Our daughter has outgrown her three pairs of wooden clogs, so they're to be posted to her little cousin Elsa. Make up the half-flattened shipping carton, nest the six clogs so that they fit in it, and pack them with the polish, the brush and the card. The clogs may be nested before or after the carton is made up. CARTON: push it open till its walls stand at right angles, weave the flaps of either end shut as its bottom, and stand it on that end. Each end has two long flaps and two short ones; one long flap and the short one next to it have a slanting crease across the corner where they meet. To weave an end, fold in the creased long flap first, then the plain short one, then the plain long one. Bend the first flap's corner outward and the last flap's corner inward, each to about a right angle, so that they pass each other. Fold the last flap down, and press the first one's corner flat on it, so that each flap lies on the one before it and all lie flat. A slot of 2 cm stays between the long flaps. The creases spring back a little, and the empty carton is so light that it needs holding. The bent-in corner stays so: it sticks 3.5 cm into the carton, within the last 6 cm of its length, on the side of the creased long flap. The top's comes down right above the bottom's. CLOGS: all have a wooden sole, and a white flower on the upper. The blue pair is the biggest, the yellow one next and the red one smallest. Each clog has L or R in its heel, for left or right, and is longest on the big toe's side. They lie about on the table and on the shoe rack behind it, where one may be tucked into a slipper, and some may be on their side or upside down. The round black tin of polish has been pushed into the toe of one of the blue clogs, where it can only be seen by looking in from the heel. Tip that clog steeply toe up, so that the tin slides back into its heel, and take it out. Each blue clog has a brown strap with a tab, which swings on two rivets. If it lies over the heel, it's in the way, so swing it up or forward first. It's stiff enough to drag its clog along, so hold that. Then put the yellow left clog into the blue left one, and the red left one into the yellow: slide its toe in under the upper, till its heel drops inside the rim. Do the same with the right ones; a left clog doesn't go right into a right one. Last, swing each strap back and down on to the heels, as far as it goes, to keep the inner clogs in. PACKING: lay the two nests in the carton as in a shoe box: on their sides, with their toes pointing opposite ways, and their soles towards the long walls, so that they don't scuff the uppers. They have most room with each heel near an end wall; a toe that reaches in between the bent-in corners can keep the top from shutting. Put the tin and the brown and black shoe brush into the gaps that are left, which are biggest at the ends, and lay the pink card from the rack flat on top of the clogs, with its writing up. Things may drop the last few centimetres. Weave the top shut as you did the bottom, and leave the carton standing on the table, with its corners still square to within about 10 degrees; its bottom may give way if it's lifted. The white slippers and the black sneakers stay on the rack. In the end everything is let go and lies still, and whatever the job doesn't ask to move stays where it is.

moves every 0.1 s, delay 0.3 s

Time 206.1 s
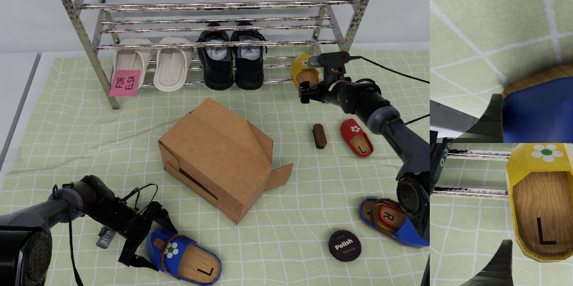C557 R568664403490569572599500514079 L473689300558578475539501592083

hold
R498502508
R496505514502499501500
R495507517502499502500
R496509515
R498507511
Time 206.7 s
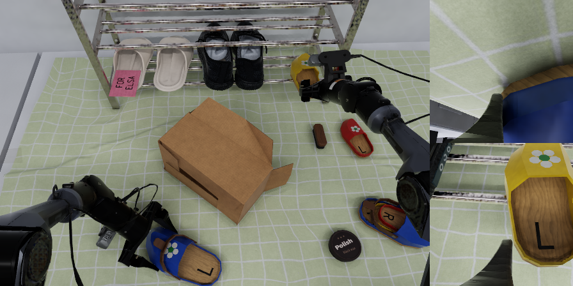C557 R568664405490568572599500514079 L473689300558578475539501592083

R499505509
R500506507501500501500
R499507507
R500508507
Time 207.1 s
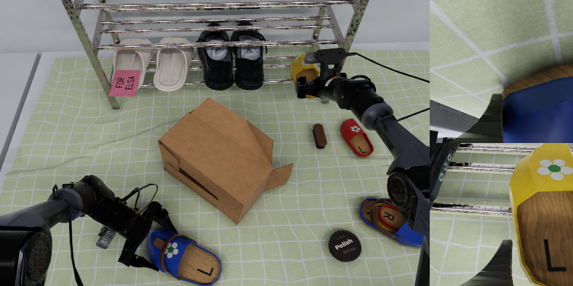C557 R567666409488567573599501515079 L473689300558578475539501592083

R499507508
R500504507
R500502504
R500501502
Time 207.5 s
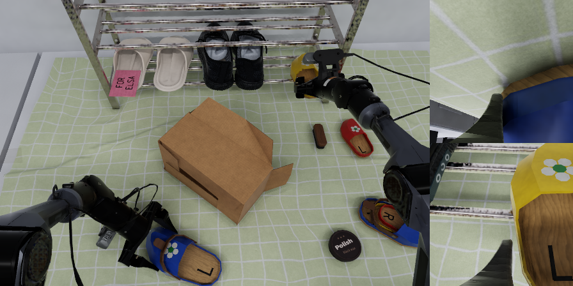C557 R566668411488567573599502515079 L473689300558578475539501592083

hold
hold
R500501501500500500460
R500501501500500500460
